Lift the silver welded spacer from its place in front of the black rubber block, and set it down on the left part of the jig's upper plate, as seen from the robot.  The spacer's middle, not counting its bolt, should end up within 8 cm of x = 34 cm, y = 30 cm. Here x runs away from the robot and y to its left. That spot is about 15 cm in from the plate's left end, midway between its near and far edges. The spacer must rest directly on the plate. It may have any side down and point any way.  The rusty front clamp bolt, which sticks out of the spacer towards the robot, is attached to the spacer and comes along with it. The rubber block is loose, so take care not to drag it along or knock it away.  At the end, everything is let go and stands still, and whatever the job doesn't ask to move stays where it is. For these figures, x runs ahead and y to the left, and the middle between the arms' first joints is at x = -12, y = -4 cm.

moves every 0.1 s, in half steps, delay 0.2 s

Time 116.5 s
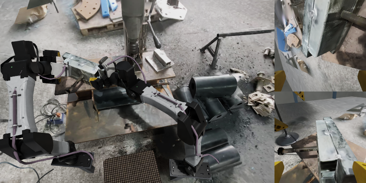C555 R451639375414517548549502587094 L406636379510568573495574433094

R509490518504512501500
R509490518503512499500
R509492518503512499500
R509492518503512499500
R511492517503512499500
R511492517503510499500
R511492517503510499500
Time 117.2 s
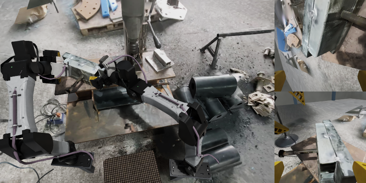C555 R452637375414516549550502587094 L406636379510568573495574433094

R509492516503510499500
R509492516503510499500
R509492516503510499500
R509490516503510499500
R509492516503510499500
R509490516503510499500
R507492514503508499500
R508492513503508499500
R507490512503508499500
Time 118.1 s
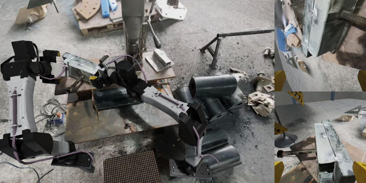C555 R452637376415516550551502586094 L406636379510568573495574433094

R507492512503508499500
R507490512503508499500
R507490512503508499500
R507490512503506499500
